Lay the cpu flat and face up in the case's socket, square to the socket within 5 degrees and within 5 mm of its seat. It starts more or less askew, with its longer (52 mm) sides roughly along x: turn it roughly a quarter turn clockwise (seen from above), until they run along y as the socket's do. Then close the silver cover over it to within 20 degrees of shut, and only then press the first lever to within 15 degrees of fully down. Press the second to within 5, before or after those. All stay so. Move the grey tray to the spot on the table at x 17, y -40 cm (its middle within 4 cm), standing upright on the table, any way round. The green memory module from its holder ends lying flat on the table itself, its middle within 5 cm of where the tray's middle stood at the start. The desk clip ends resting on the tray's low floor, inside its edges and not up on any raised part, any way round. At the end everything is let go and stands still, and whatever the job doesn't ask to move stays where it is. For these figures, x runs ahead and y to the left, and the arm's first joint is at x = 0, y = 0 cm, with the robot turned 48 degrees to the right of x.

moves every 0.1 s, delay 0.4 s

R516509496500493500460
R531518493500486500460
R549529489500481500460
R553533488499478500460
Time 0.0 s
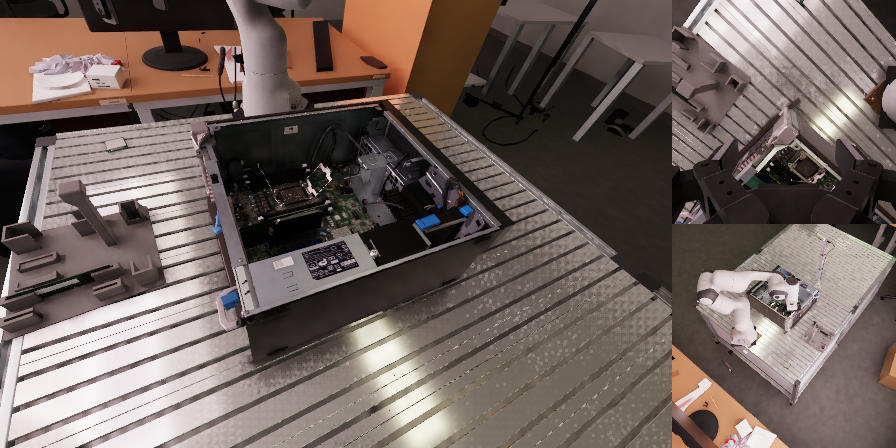C548 R433540380500600500536500593085e478460490

R555534487500477499460
R555534486500477499460
R553534486500478500460
R552537487499478500463
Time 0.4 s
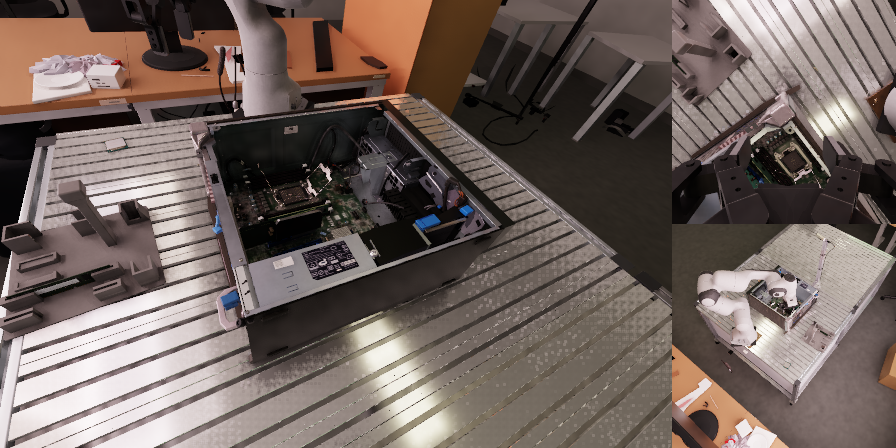C548 R448548377499600500513500599060e475459490

R546545489500482499472
R541550489500485499481
R531556491500490500490
R527559493500494500500
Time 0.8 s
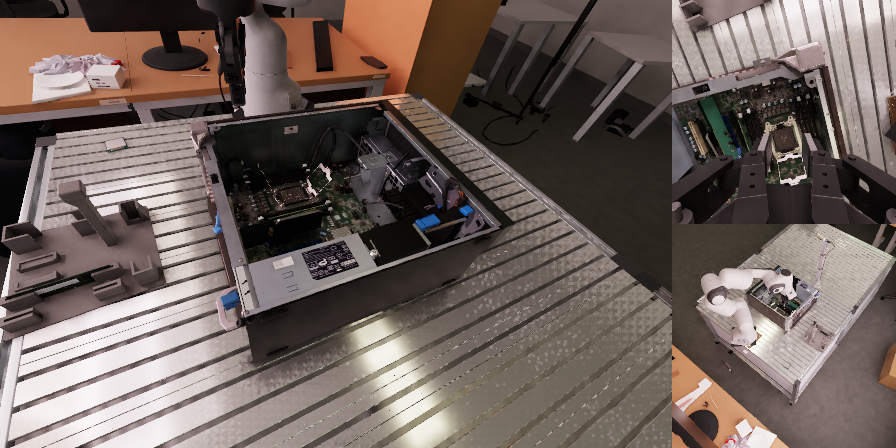C548 R471562371499600500478500598024e470456482

R516554496500497500500
R510546496
R503523497
R501506498
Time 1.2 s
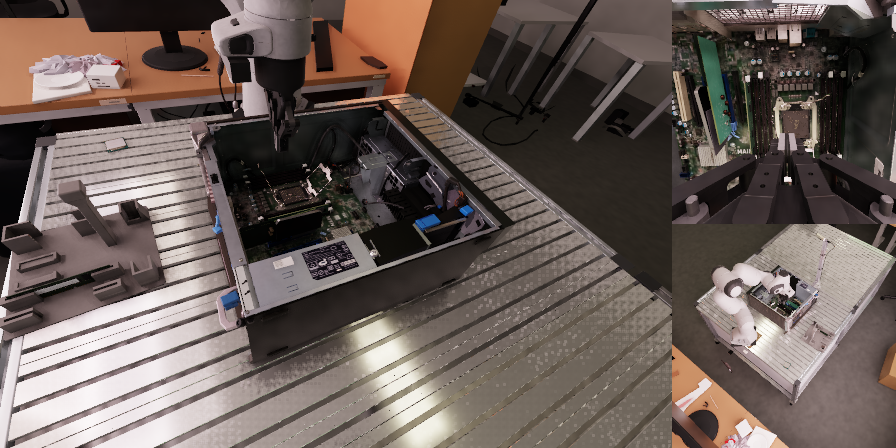C548 R487584368500600501459499591001e470452461

R500496498
hold
hold
hold
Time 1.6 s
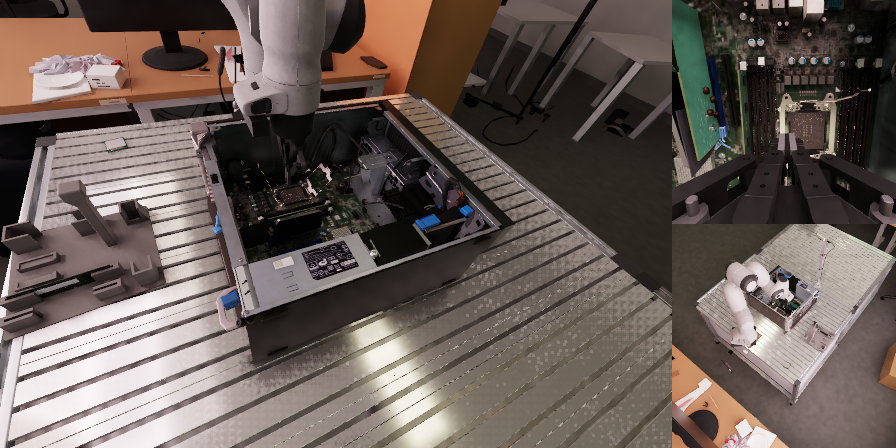C548 R491599367500600500458500591001e471453443

hold
R503515500
R506530499
R506540498
R502538497
R499519498
